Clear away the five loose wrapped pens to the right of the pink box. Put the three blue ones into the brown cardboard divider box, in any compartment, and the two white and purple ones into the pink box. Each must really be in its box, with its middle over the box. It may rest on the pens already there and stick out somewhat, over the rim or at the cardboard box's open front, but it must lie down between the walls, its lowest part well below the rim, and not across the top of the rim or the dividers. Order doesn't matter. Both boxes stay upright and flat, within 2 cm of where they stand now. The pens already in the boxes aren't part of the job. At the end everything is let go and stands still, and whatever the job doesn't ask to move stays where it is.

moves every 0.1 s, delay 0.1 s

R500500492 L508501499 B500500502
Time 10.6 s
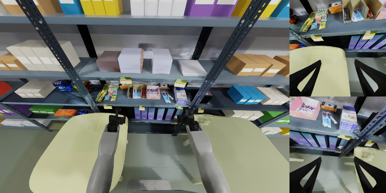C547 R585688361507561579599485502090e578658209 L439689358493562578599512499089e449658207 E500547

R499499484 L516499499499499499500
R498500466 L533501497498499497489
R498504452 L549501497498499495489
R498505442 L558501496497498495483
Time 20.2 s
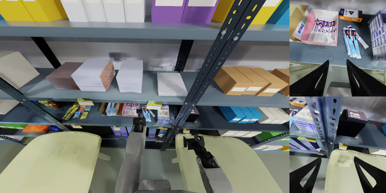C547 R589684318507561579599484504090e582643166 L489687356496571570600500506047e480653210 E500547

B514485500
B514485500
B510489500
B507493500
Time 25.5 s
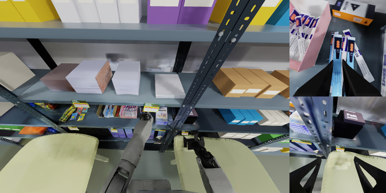C547 R589679319508561579599484502090e580639168 L498701381485575565597501522022e473645244 E500547

L501501500500501500492
L501501500500500500493
L500500500500500500494
L500501500500500500495
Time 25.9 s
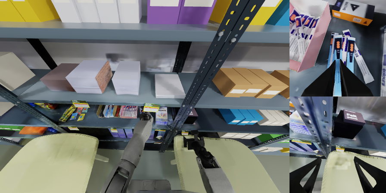C547 R589679319508561579599484502090e580639168 L498701381485575565598501522009e473645244 E500547

L500501500500500500495
hold
hold
hold
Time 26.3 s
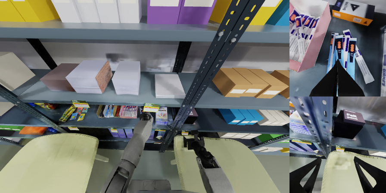C547 R589679319508561579599484502090e580639168 L498701381485575565598501522000e473645244 E500547

hold
L501495500
L500490500
L500480499
L500471500
L500466500
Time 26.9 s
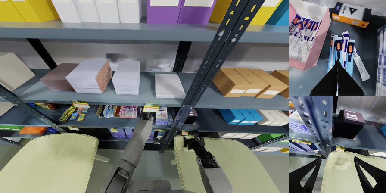C547 R589679319508561579599484502090e580639168 L499697381485575565598501521000e473645243 E500547

L500466500e498501499
L501472499e498501500
L500478500
L499489499
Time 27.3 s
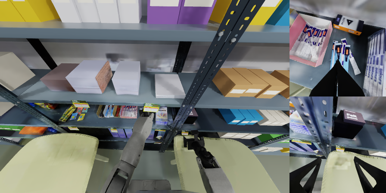C547 R589679319508561579599484502090e580639168 L499684381485574565598500522000e473645243 E500547

L499496500
L500500499
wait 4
L501505493500500501531
L502510486499500501531
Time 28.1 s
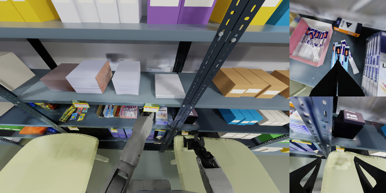C547 R589679319508561579599484502090e580639168 L499682381485574565598500522004e473645242 E500547

L505517476499500502523
L506521471499500503505
L506519472
L504517476499500502500
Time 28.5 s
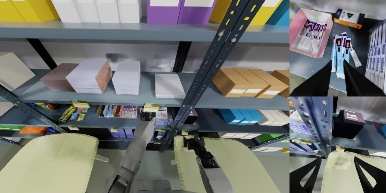C547 R589679319508561579599484502090e580639168 L501689372483575564598503521030e473647236 E500547

L500508488
L500502497
L500497502
L499497502
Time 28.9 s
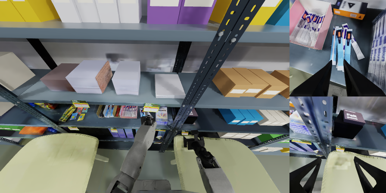C547 R589679319508561579599484502090e580639168 L502693367482576563598505521030e473648232 E500547

L499498502
L499499502
hold
hold
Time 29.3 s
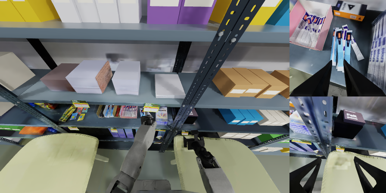C547 R589679319508561579599484502090e580639168 L501692368482575563598505521030e472647232 E500547

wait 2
L500505504501499499500
L500510508501499498500
L501515513501499497500
L501517514501500496500
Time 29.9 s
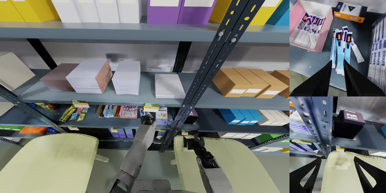C547 R589679319508561579599484502090e580639168 L501694370482574565597504523030e472647233 E500547

L500514513
L500511511
L500510508
L500509507
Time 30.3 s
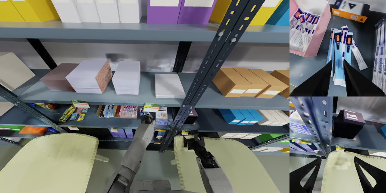C547 R589679319508561579599484502090e580639168 L501699374484574565597501523030e472646238 E500547

L501507504
L501506503
L502505502
L502505501
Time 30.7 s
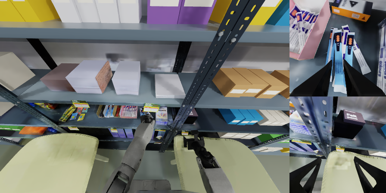C547 R589679319508561579599484502090e580639168 L501702376484574565597501523030e472646240 E500547

L502503500
hold
hold
hold
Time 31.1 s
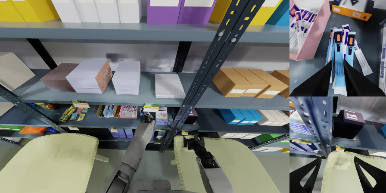C547 R589679319508561579599484502090e580639168 L501703376484574565597501523030e472646240 E500547

L502501500
L502501501
L502502501
L502502501
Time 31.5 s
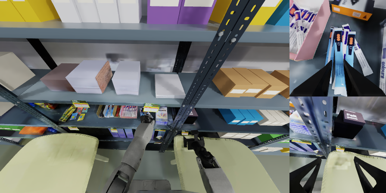C547 R589679319508561579599484502090e580639168 L500703376484574565597501523030e472646240 E500547

L502501500
L502501499
L502502499
L502501499
L502501499
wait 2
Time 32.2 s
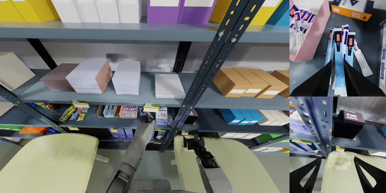C547 R589679319508561579599484502090e580639168 L501703377484574565597501523030e473646241 E500547

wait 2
L500497499500500499500
L501494498500500497500
L501494498501499496506
L500496498501499496506
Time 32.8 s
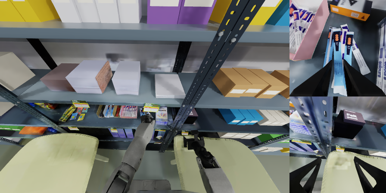C547 R589679319508561579599484502090e580639168 L502702376486574565597499523031e473646240 E500547

L499501499500500498504
L499504501
L498506502
L498506502
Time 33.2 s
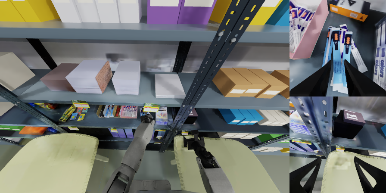C547 R589679319508561579599484502090e580639168 L502703376488575565597496523035e473646239 E500547

L498503502
L498502501e494500503
L498501500e494500502
L498501500
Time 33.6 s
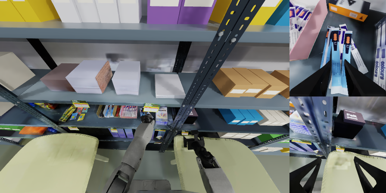C547 R589679319508561579599484502090e580639168 L504703377489574566597495522035e473646240 E500547

L494500501
L494501501
L496500501
L497501500
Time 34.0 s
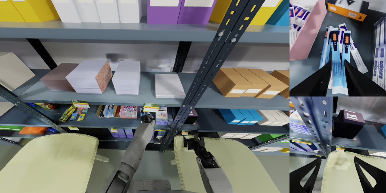C547 R589679319508561579599484502090e580639168 L504703377489574566597495522035e472646240 E500547

hold
hold
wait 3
L500500500500500500495
L500500500500500500495
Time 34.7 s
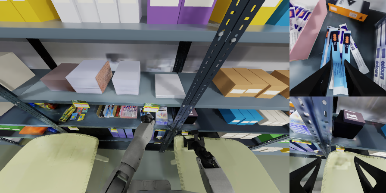C547 R589679319508561579599484502090e580639168 L503703377489574566597495522034e472646241 E500547

L500500500500500500492
L501500500500500500492
L501500500500500500492
L501500500500500500492
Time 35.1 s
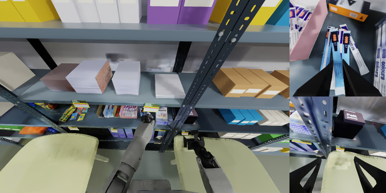C547 R589679319508561579599484502090e580639168 L503703377488574566597495522023e472646241 E500547

L501500500500500500492
L501500500500500500492
L501500500500500500495
L501500500500500500506
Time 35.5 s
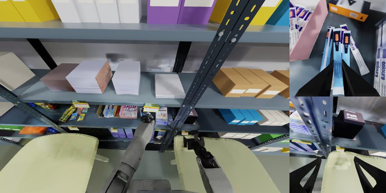C547 R589679319508561579599484502090e580639168 L503703377488574566597495523021e472646241 E500547

L501495500
L500490500
L500478500
L501469500
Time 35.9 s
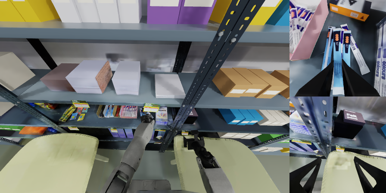C547 R589679319508561579599484502090e580639168 L502702376487575565597497523021e472646240 E500547

L502462501
L501462501
L502469501
L503476500
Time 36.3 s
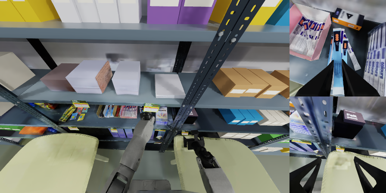C547 R589679319508561579599484502090e580639168 L501689377487575565597497523021e472646239 E500547

L503487500
L502496499
hold
hold
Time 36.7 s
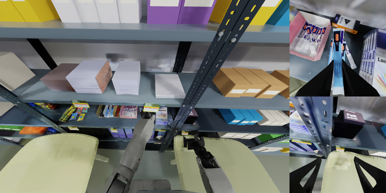C547 R589679319508561579599484502090e580639168 L502684377488574566597496523021e472646239 E500547

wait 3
L493500502
L486499504500502500500
L471499510500504501500
L459500513500506501500
L447498517501506502500
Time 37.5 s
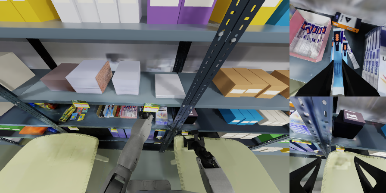C547 R589679319508561579599484502090e580639168 L497685378491576565598495519021e467646240 E500547

L445496518501506503500
L447496518501506503500
L448497518501506503500
L447497518501506502500
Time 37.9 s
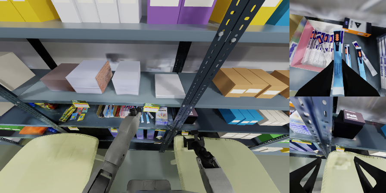C547 R589679319508561579599484502090e580639168 L479684384496575567600497509021e451645244 E500547

L446499517500506503500e446485515
L454506514500505503500e453485514
L462512512500504503500
L475518508
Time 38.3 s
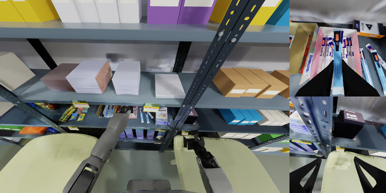C547 R589679319508561579599484502090e580639168 L461686390499575566600499502021e435641248 E500547

L494521503
L504524500
L504523500e498498504
L500519501e497498504
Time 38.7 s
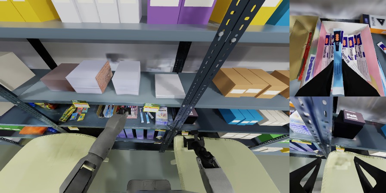C547 R589679319508561579599484502090e580639168 L457695391499575566600500501021e432639250 E500547

L499514502
L496505503501500500514
L498504500500500500507
hold
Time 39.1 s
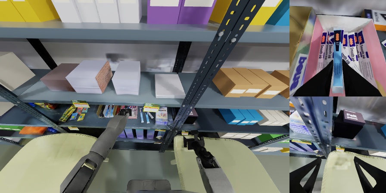C547 R589679319508561579599484502090e580639168 L458699391499574567600500501027e432639251 E500547

hold
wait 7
L499498500
L499497500
L499498500500500500495
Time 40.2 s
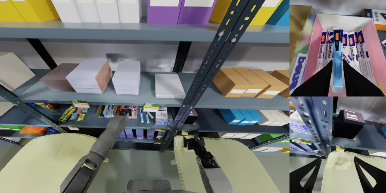C547 R589679319508561579599484502090e580639168 L458699391500575567600500501028e432639251 E500547

L499499500500500500495
L500499501500500500492
L500499500500500500492
L500499500500500500492
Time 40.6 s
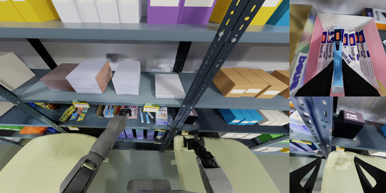C547 R589679319508561579599484502090e580639168 L458699391500575566600500501021e431639251 E500547

L500499501500500500495
L499500501500500500495
L500496500500500500506
L500491500
